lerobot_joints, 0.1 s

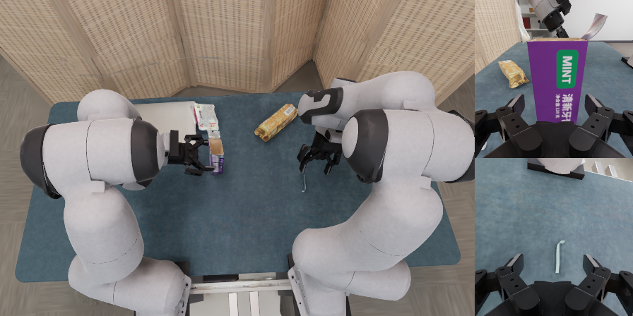R joints -22 15 11 -138 4 116 120, 328 -287 72, -57 22 -80, 4 97 23, 85. L joints -18 21 22 -144 -85 101 119, 397 64 108, 1 -94 -33, -100 -1 -1, 85. Camera -44 -3 1078, 40 -2 -92, -7 -100 -1
{"right_j1.pos": -21.9, "right_j2.pos": 15.0, "right_j3.pos": 11.3, "right_j4.pos": -137.9, "right_j5.pos": 4.1, "right_j6.pos": 115.8, "right_j7.pos": 120.1, "right_grip.pos": 100, "left_j1.pos": -17.7, "left_j2.pos": 21.0, "left_j3.pos": 21.8, "left_j4.pos": -144.0, "left_j5.pos": -85.0, "left_j6.pos": 100.6, "left_j7.pos": 119.2, "left_grip.pos": 100}

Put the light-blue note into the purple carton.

{"right_j1.pos": -22.0, "right_j2.pos": 15.1, "right_j3.pos": 11.4, "right_j4.pos": -138.0, "right_j5.pos": 4.6, "right_j6.pos": 116.2, "right_j7.pos": 119.9, "right_grip.pos": 95, "left_j1.pos": -17.7, "left_j2.pos": 21.0, "left_j3.pos": 21.8, "left_j4.pos": -144.0, "left_j5.pos": -85.0, "left_j6.pos": 100.6, "left_j7.pos": 119.2, "left_grip.pos": 96}
